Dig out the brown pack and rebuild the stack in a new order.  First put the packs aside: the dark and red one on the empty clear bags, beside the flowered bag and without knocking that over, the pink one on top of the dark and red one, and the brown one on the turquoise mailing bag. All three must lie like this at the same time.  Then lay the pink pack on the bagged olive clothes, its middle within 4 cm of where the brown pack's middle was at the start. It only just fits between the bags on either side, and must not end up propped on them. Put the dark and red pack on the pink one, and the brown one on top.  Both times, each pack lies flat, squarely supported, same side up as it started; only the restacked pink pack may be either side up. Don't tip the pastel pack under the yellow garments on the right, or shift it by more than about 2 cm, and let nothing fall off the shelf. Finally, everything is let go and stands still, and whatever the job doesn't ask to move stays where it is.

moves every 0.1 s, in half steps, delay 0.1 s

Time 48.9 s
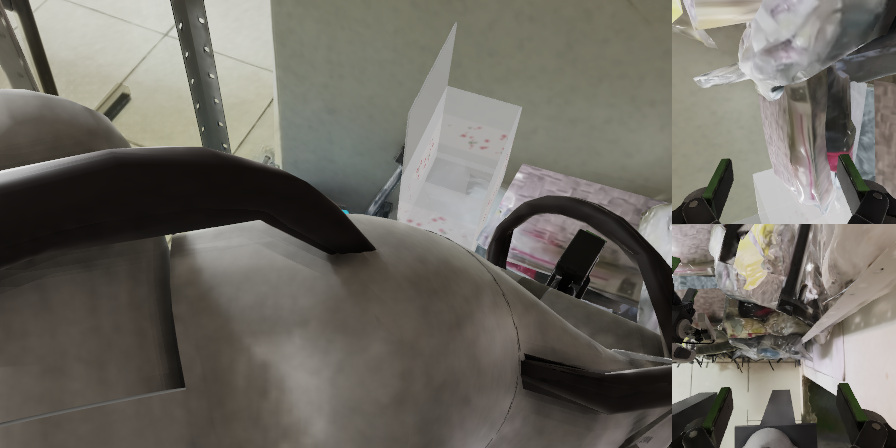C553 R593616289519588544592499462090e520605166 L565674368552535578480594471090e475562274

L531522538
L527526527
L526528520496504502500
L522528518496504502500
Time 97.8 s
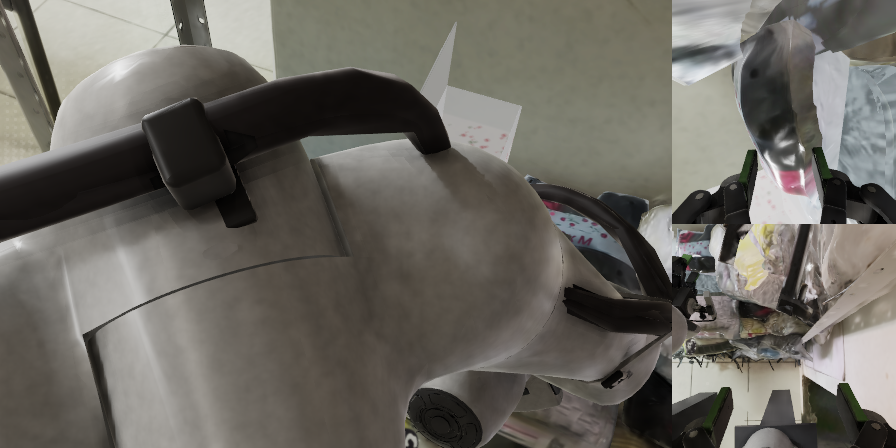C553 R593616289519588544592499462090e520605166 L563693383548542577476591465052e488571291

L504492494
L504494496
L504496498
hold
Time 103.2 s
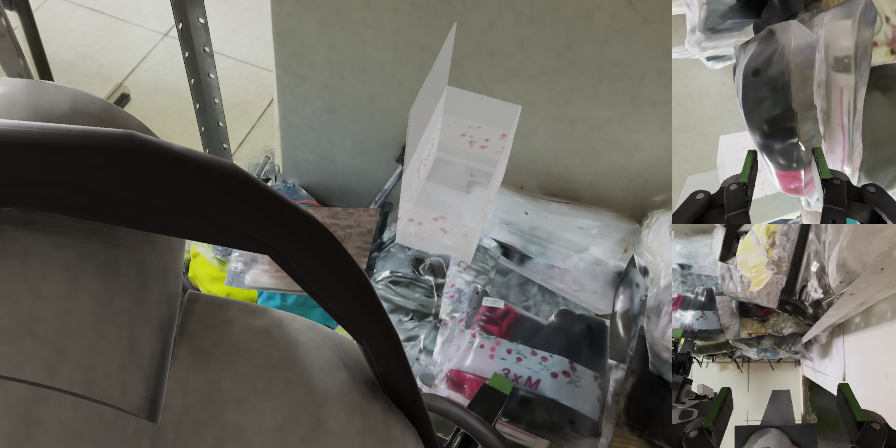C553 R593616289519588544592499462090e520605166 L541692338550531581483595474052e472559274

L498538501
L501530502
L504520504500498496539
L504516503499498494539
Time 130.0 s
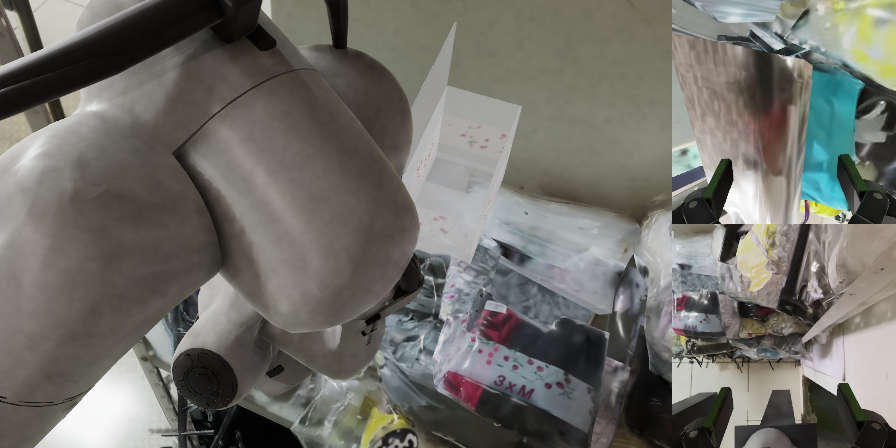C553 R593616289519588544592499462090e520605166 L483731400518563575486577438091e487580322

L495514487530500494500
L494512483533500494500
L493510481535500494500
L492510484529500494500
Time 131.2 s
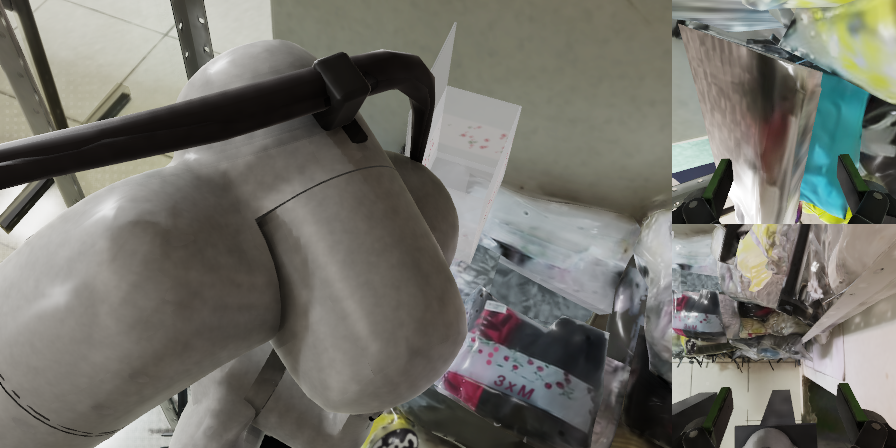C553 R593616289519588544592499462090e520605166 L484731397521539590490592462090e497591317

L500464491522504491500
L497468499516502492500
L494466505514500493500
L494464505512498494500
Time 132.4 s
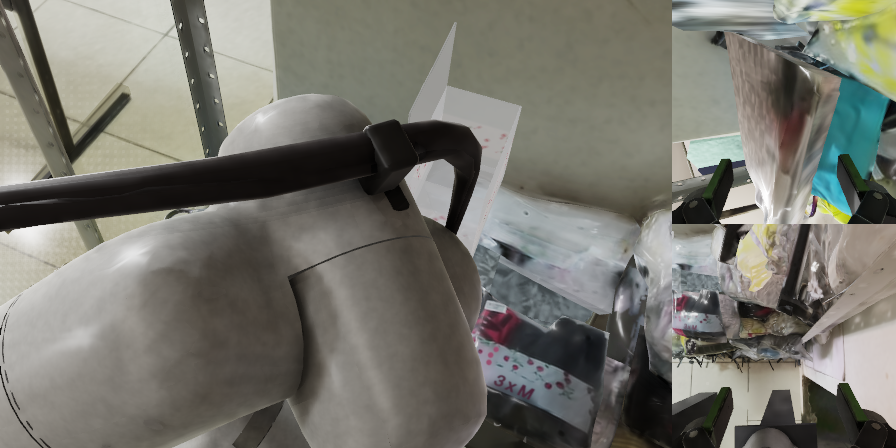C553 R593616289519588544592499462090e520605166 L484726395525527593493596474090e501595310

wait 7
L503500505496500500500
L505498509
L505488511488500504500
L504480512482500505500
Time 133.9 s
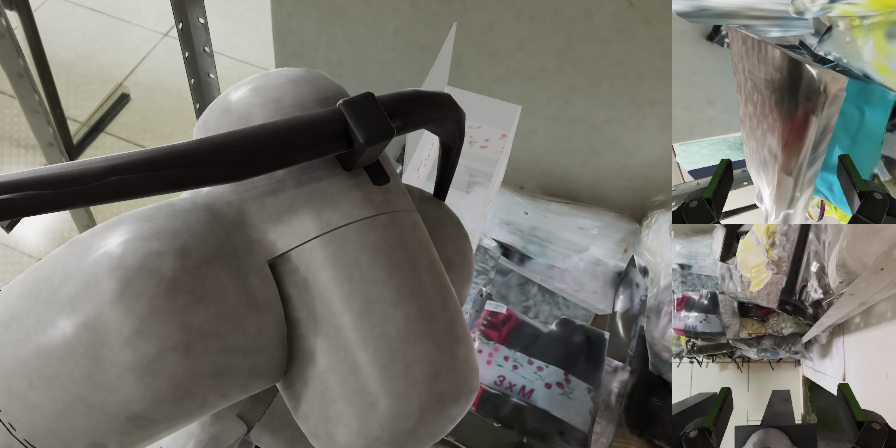C553 R593616289519588544592499462090e520605166 L485724397525533591493594468089e498590311

L496486479488502506460
L496488484490502507460
L498490487492502506460
L498490492494502505460
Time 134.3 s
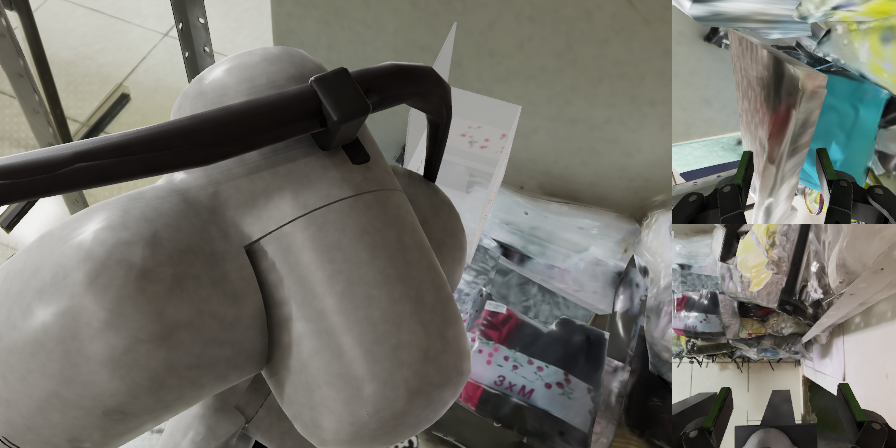C553 R593616289519588544592499462090e520605166 L485724396524536590493593465059e496587311

L498490492494502505460
L499492494494502505460
L499492494496500504490
L500492496
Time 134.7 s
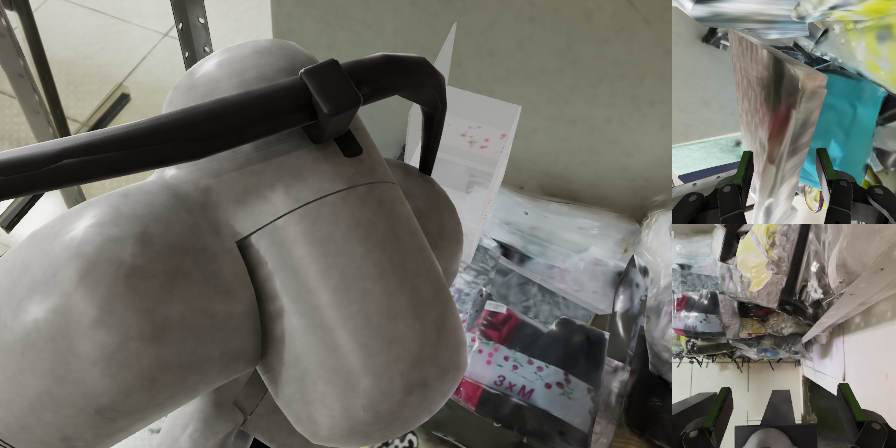C553 R593616289519588544592499462090e520605166 L484723395525538589491593463059e496585311

L501494497
hold
hold
hold
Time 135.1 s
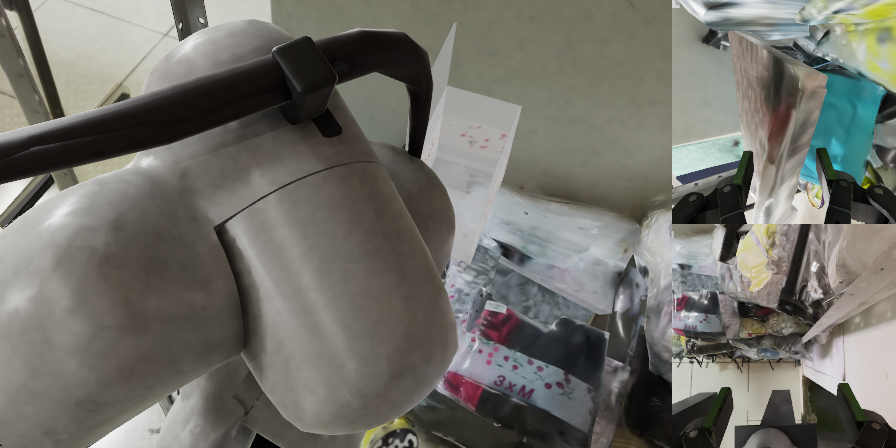C553 R593616289519588544592499462090e520605166 L484722394524539589490592462059e494583311

L501504502
L500496500
L497486499504500500490
L494464496510500497490e498486479
L490444494513500495490
L489422488518500495490
L490410480520500495490
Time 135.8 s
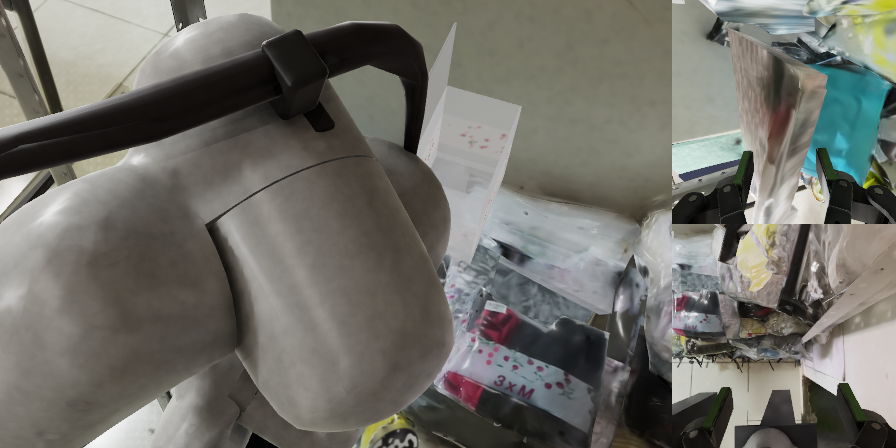C553 R593616289519588544592499462090e520605166 L483719394524538590490593463059e493581311

L493402468520498495490
L493396459518498495490
L494390449516496496490
L495386442513494495490
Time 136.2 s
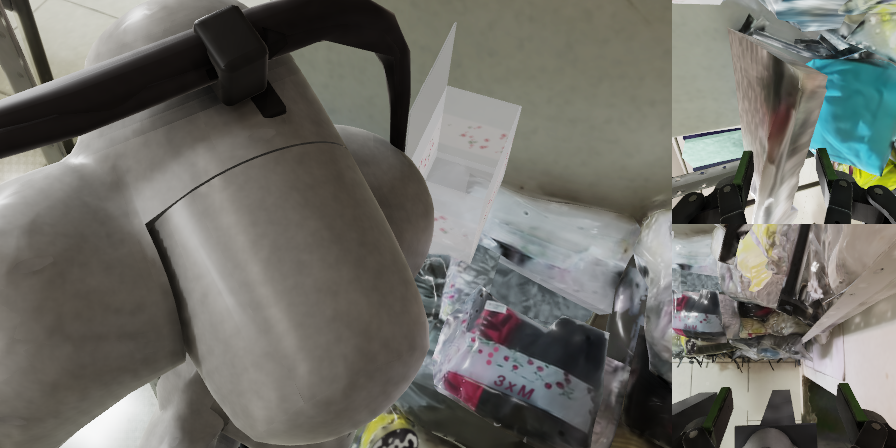C553 R593616289519588544592499462090e520605166 L482709391524532592492595469059e488573306

L495382437513494495490
L496380435512492494490
L495406451511494495490
L495434469509496495490
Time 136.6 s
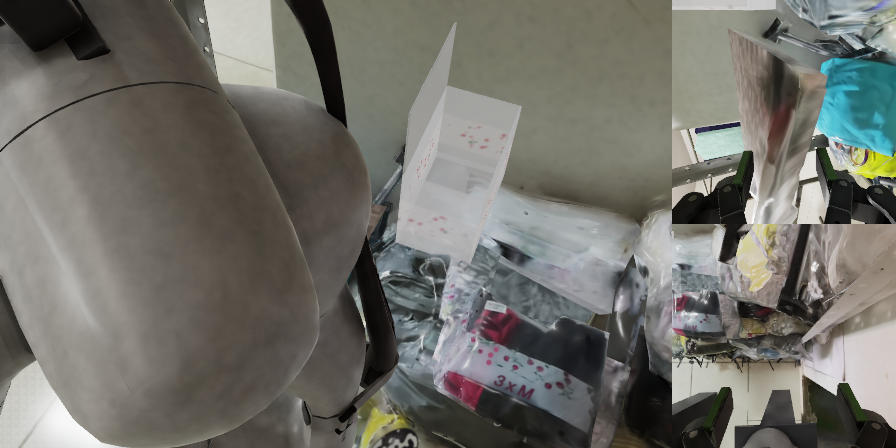C553 R593616289519588544592499462090e520605166 L482697383522529593493596472059e476561301

L494456488507496496490
L493468499510496497490
L495476503511496499490e497496486
L498478505511498499490
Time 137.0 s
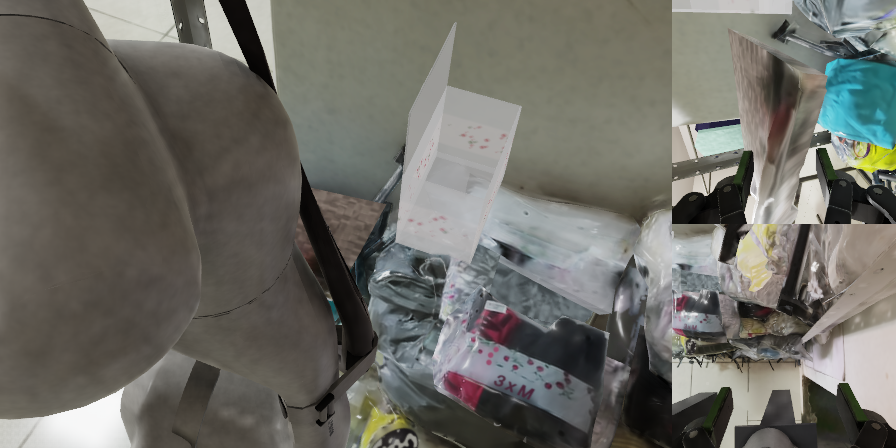C553 R593616289519588544592499462090e520605166 L481692379522529593494596471059e467555300

L502484504508498498490
L503490501
L501494502
hold
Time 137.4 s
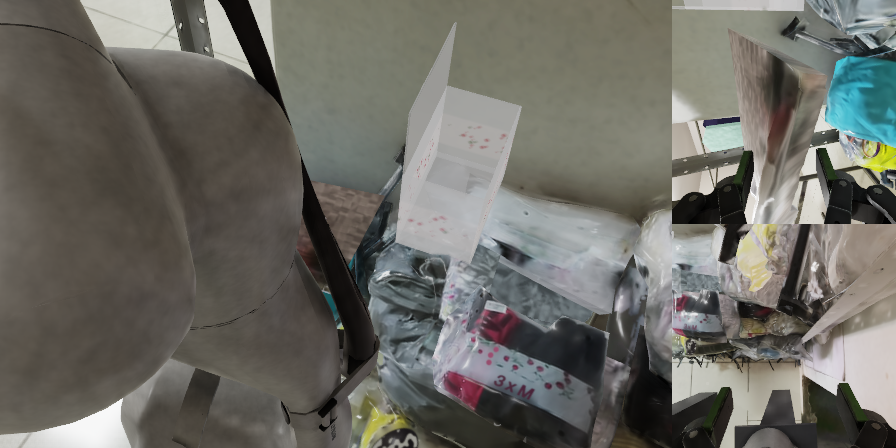C553 R593616289519588544592499462090e520605166 L481690380521526594495597475059e467555299

hold
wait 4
L525490487500504500490
L548476476
L560470467500506500490
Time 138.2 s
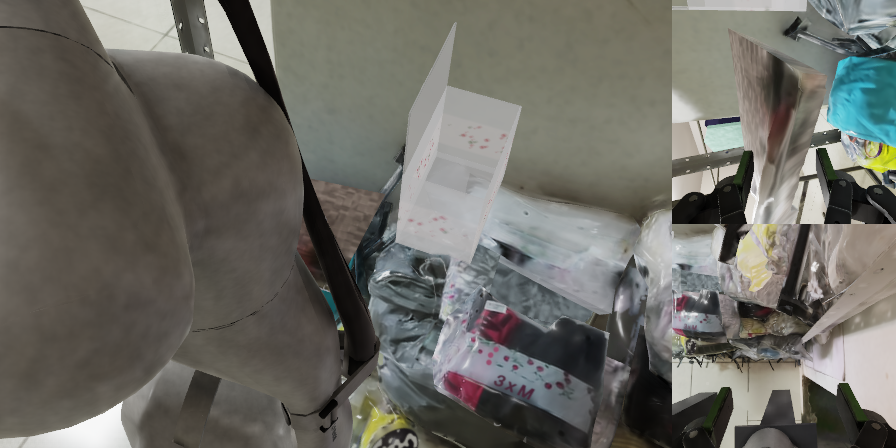C553 R593616289519588544592499462090e520605166 L482689379521525595495597475059e466554299

L574460460500508500490
L581456457500508500490
L574458460498506501490
L578458458497506499490
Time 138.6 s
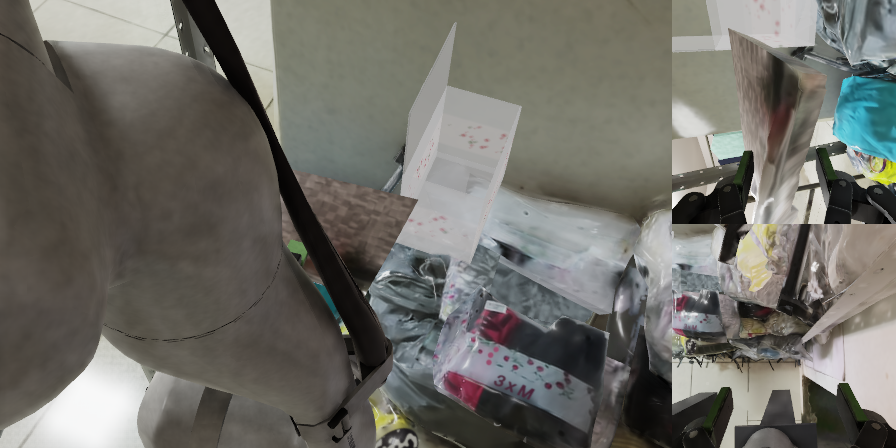C553 R593616289519588544592499462090e520605166 L491685375524523594494597477059e461551297

L580460455497508499490
L571468459496506500490
L578474456496508500490
L584478453495508503490
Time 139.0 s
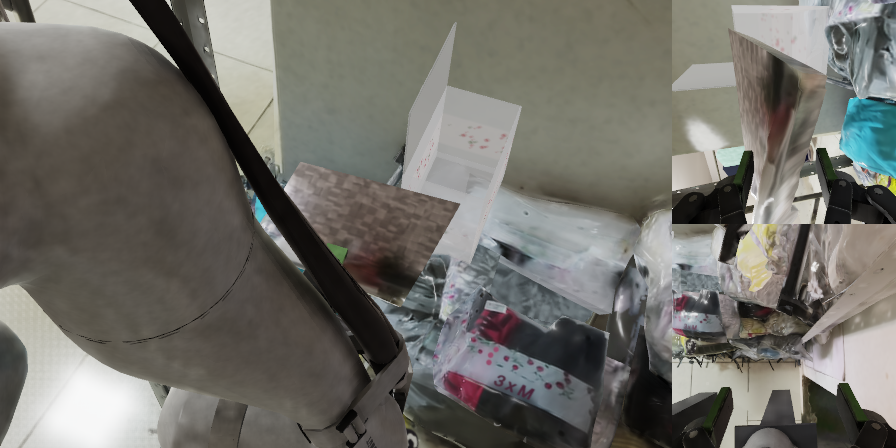C553 R593616289519588544592499462090e520605166 L501679369528522593494597479058e454549296

L577484457495508503490
L582490454493508504490
L586496452492508502490
L577500457492508502490
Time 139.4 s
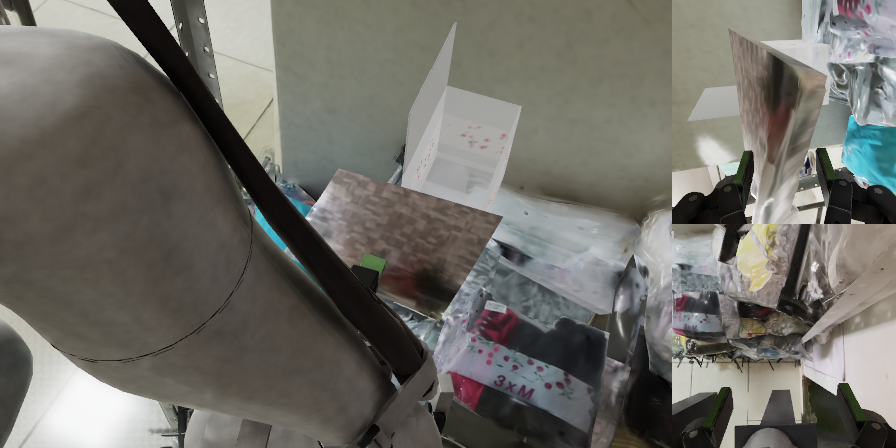C553 R593616289519588544592499462090e520605166 L511676363531523592493597478058e452548294

L582502454493508504490
L587506451493508504490
L579508457494508505490
L587510456494508505490
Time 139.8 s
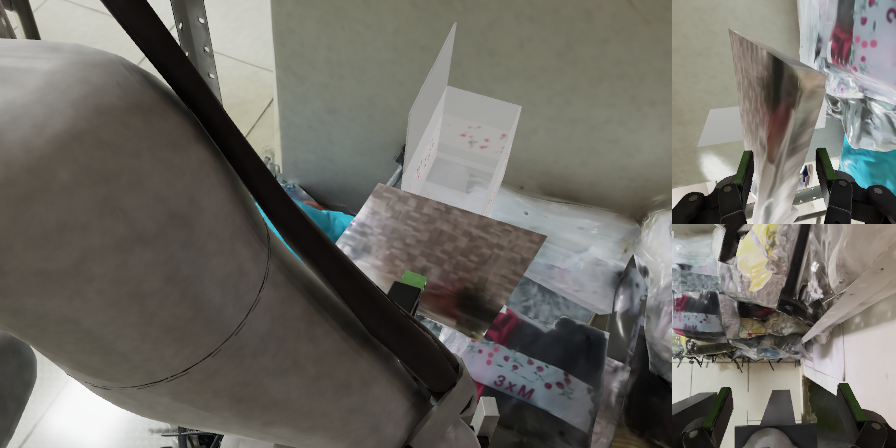C553 R593616289519588544592499462090e520605166 L521675357534525591492597477058e452548293

L589512455494508505490
L580512459494508505490
L587514456494508505490
L590514452494508505490
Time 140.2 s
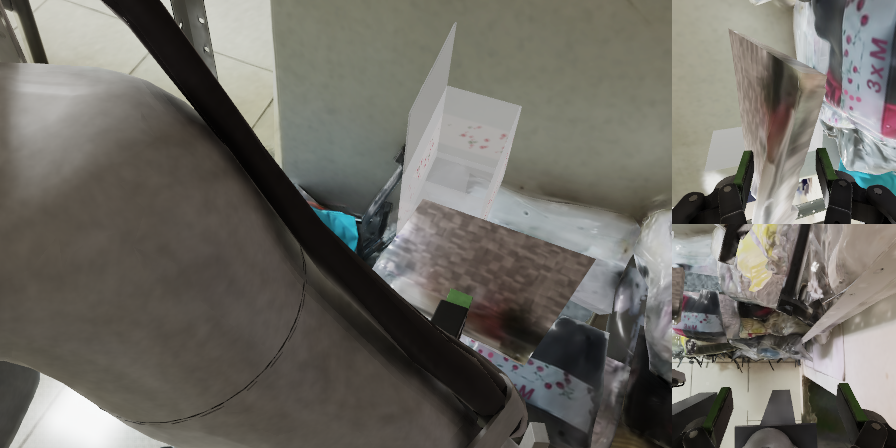C553 R593616289519588544592499462090e520605166 L531674351537527589490596475058e455549290

L582514458494508505490
L570514465494508505490
L554514475496506504490
L537524484492504506490
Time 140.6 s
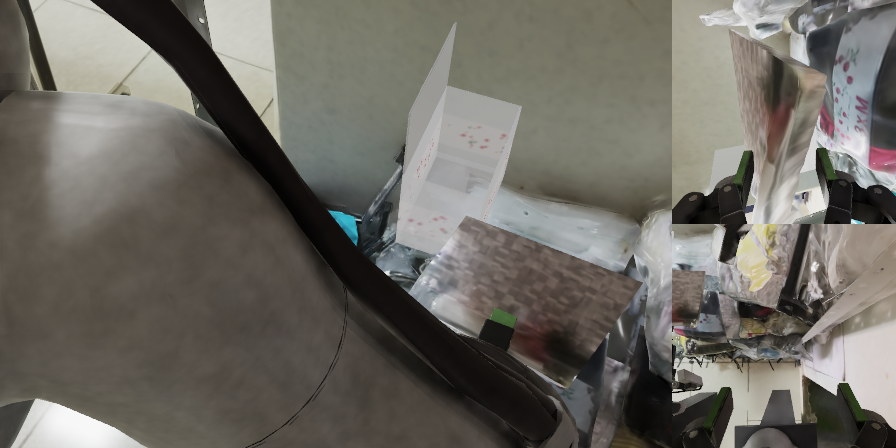C553 R593616289519588544592499462090e520605166 L540674346540528587489596474058e458550288

L529534490490502507490
L521538494488502508490
L519538497488500508490
L517528503490500507490
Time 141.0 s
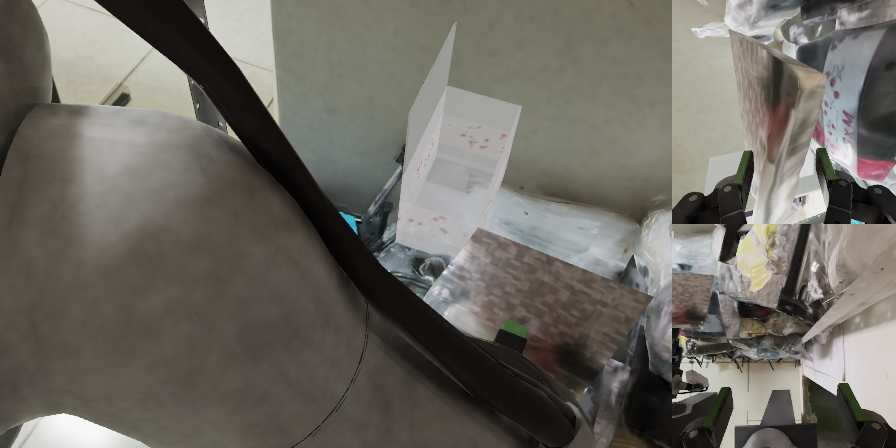C553 R593616289519588544592499462090e520605166 L543677344541531586487595472058e460551287

L515520508493500504490
L517510512495500503490
L516506514495500503490
L518502513495500503490
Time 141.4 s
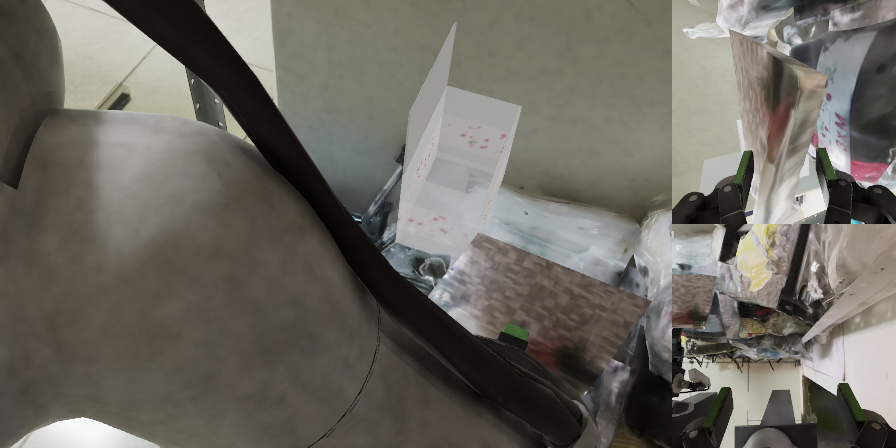C553 R593616289519588544592499462090e520605166 L543678344540533586486594470058e461551287

L518502513495502503490
L517502512495502503517
L516502510495502503517
L516504505495504503523
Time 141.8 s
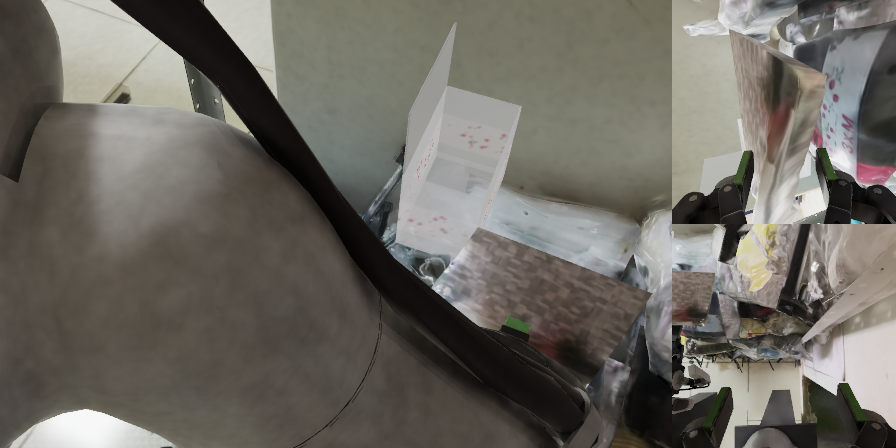C553 R593616289519588544592499462090e520605166 L544678346539533586487594470061e461551287

L515504503495504503518
L514506502495504503508
L514506502495504503500
L513504503495504503500
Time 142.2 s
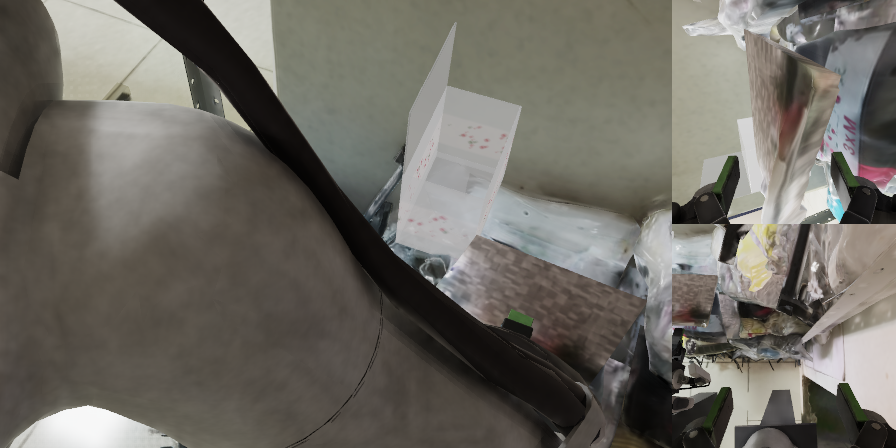C553 R593616289519588544592499462090e520605166 L544678346539533586486594469081e461551288

L511502504
L507500501
hold
hold
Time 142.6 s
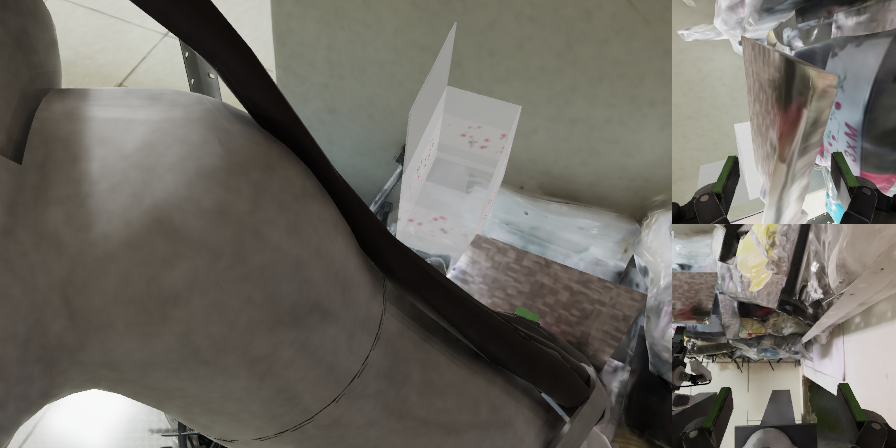C553 R593616289519588544592499462090e520605166 L546678347540536585485593468081e461551288

L498500496
L495500489496500502500
L491502482491500505500
L484502472488500506500
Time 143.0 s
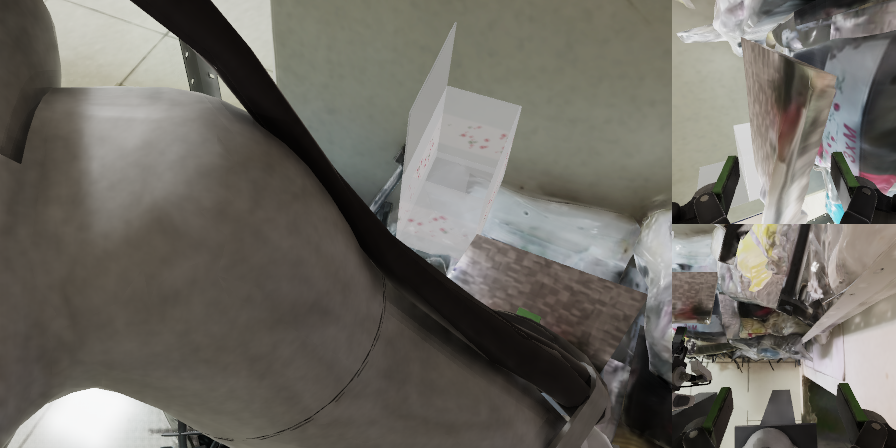C553 R593616289519588544592499462090e520605166 L546678346540536584484593467081e461551289

L476500465483498506500
L464490455486496507500
L457484450489494505500
L455482451493494504500
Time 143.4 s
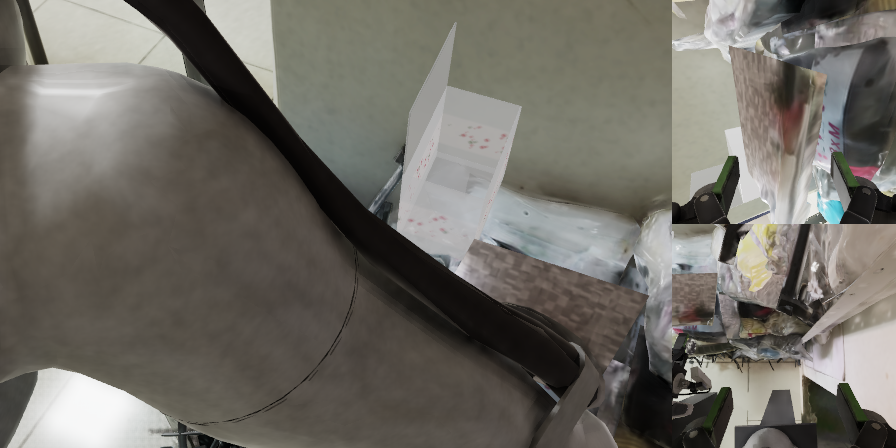C553 R593616289519588544592499462090e520605166 L545678342540543581481590462081e457550290

L457484455496496502509
L460486462498496501509
L464488469501496502507
L467488474503494501500
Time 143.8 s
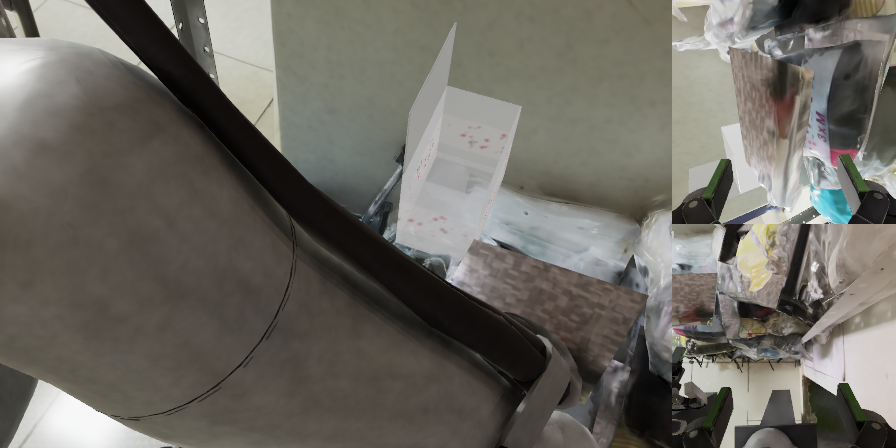C553 R593616289519588544592499462090e520605166 L542676335541546579480589459091e451548291

L468486481504494500500
L469486482504492500500
L469486482504492500500
L471486483504494500500
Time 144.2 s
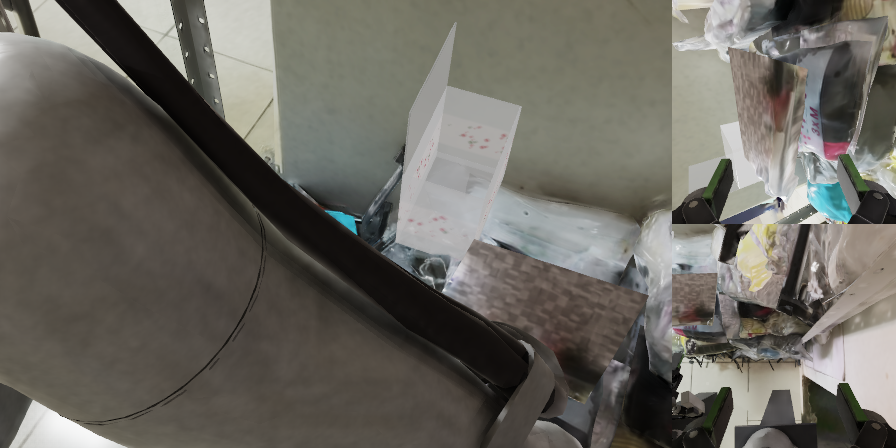C553 R593616289519588544592499462090e520605166 L540675332541547578480588458090e448547291

L474488489504494500500
L475492495506494499500
L477492498507492501500
L478494500507492501500
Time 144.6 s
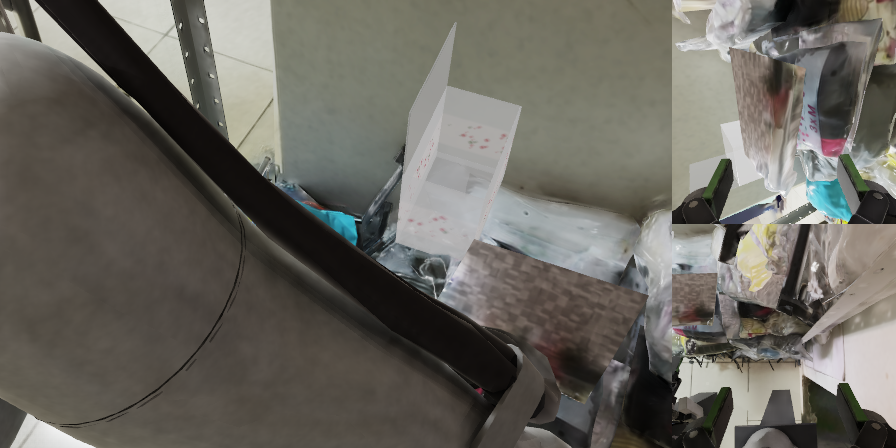C553 R593616289519588544592499462090e520605166 L540675330541547578480588458090e447546291

L479494499505494502500
L481496498504494500500
L484496499504494500500
L490496498
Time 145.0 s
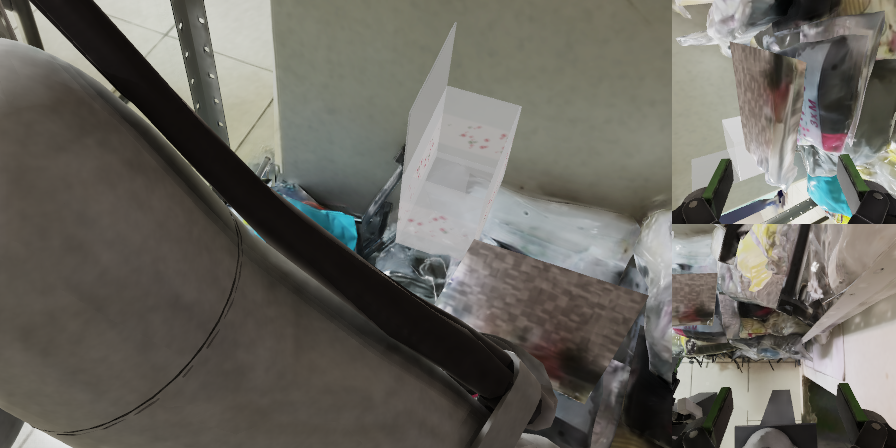C553 R593616289519588544592499462090e520605166 L538674330539546580480589459090e447546291

L496498500
hold
hold
hold
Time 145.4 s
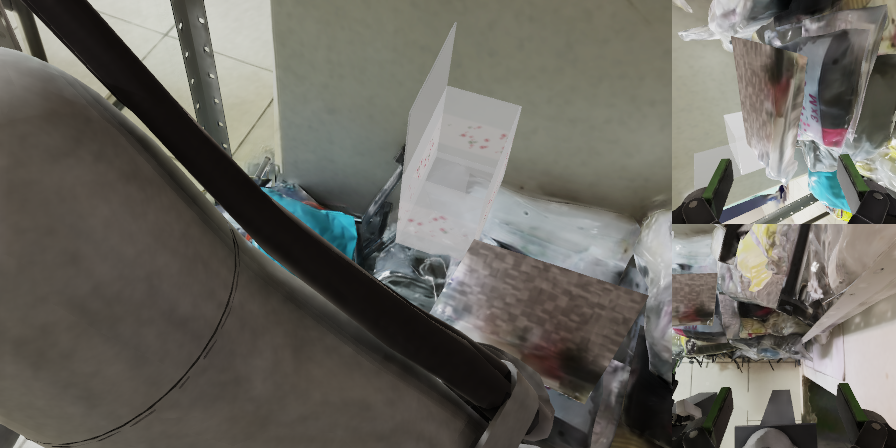C553 R593616289519588544592499462090e520605166 L537674330538545581481589460090e446546290

hold
hold
hold
hold
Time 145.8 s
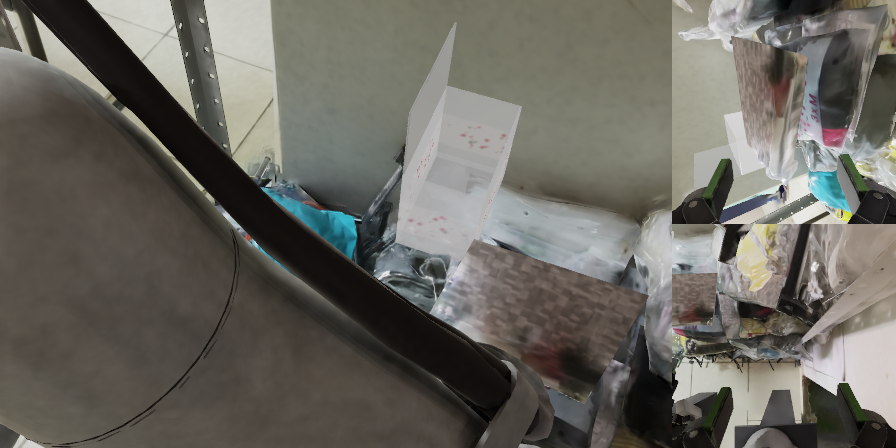C553 R593616289519588544592499462090e520605166 L537674330538545581481589460090e446546290

hold
hold
hold
hold
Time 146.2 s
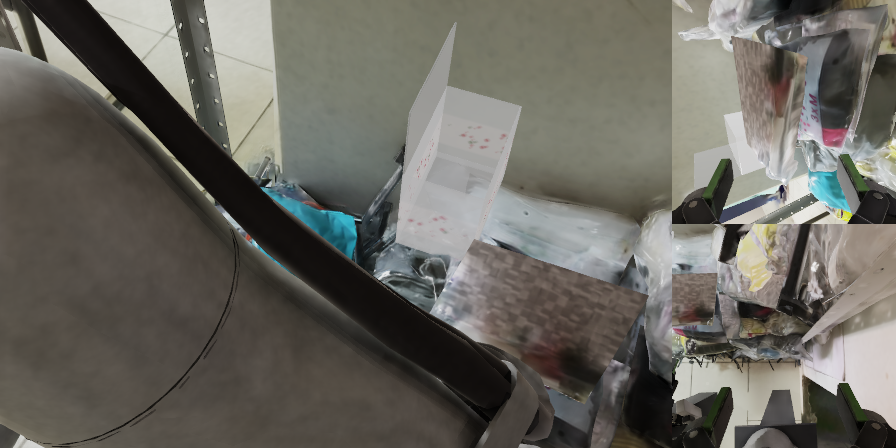C553 R593616289519588544592499462090e520605166 L537674330538545581481589460090e446546290

hold
hold
hold
hold
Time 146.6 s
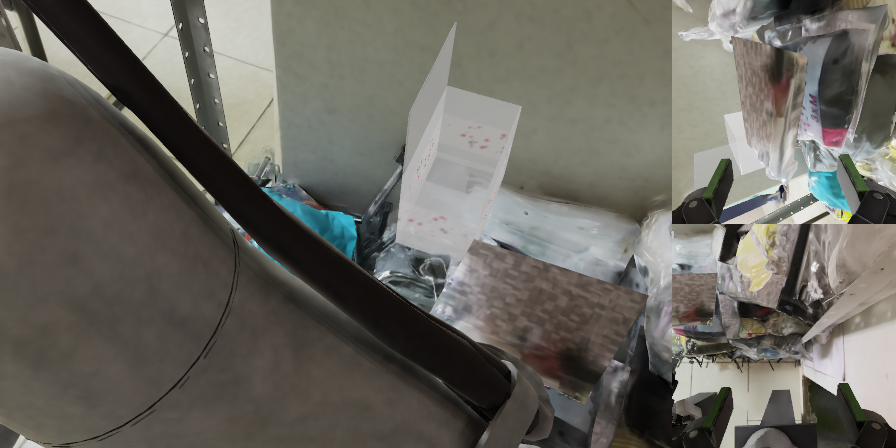C553 R593616289519588544592499462090e520605166 L537674330538545581481589460090e446546290

done
